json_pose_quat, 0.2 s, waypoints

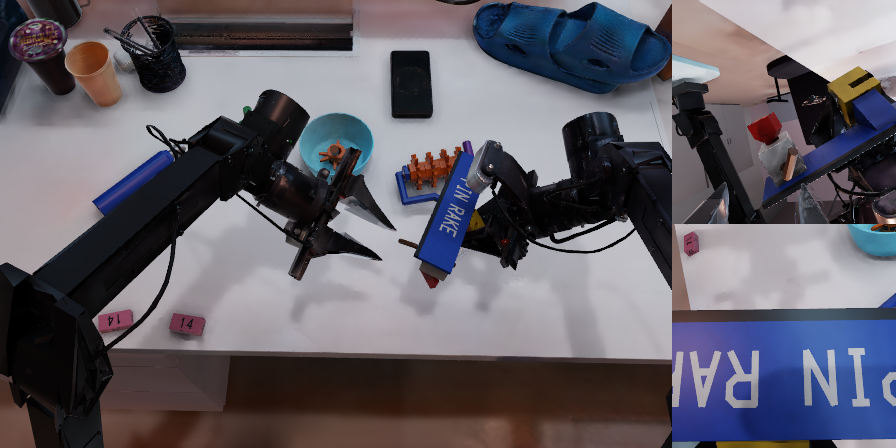R 377 -137 134, 5 76 -65, 89 -32 -31, 34. L 332 -21 188, -24 -84 -48, 91 -37 19, 33. Camera 17 -3 843, 46 5 -89, 5 -100 -3
{"right": {"position": [0.377, -0.137, 0.134], "rotation": [0.346, -0.776, -0.470, -0.238], "gripper": 0.034}, "left": {"position": [0.332, -0.021, 0.188], "rotation": [0.349, 0.740, 0.439, -0.372], "gripper": 0.033}}

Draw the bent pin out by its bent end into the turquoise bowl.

{"right": {"position": [0.370, -0.133, 0.132], "rotation": [0.359, -0.767, -0.474, -0.241], "gripper": 0.023}, "left": {"position": [0.332, -0.021, 0.189], "rotation": [0.349, 0.740, 0.439, -0.371], "gripper": 0.035}}
